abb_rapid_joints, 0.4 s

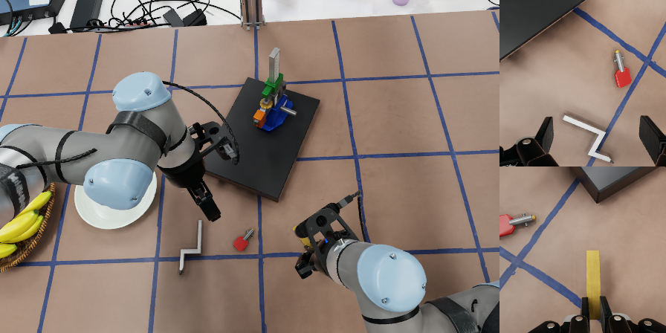R joints 105 -93 151 -170 -83 -16, 317 -115 55, 31 21 -93, 55 -84 0, 14. L joints -100 -101 -113 -69 78 50, 404 102 106, -24 -18 -95, -82 -49 30, 80. Camera 171 -20 808, 41 4 -91, -2 -100 -5
T_ROB_R: MoveAbsJ [105.3,-92.7,151.5,-170.2,-83.4,-16.4], vmax, fine, tool0;
T_ROB_R: g_MoveTo 13.8;
T_ROB_L: MoveAbsJ [-100.5,-100.5,-112.8,-69.4,77.8,49.6], vmax, fine, tool0;
T_ROB_L: g_MoveTo 80.2;

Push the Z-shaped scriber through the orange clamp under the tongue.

T_ROB_R: g_MoveTo 0.1;
T_ROB_L: MoveAbsJ [-103.9,-88.6,-133.7,-48.8,89.7,73.6], vmax, fine, tool0;
T_ROB_L: g_MoveTo 80.1;
